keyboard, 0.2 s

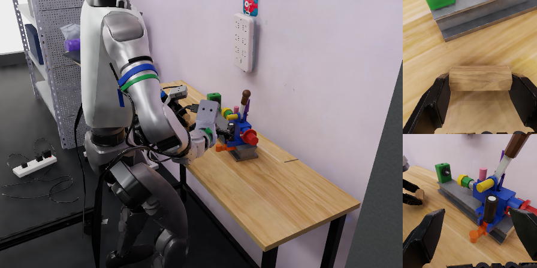R 45 467 892, 37 17 92, 93 0 -37, 78. L -52 563 1119, 71 70 -1, -3 1 -100, 60. Camera 585, 0 48 88, 100 0 0

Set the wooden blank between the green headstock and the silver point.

L> f2 x41
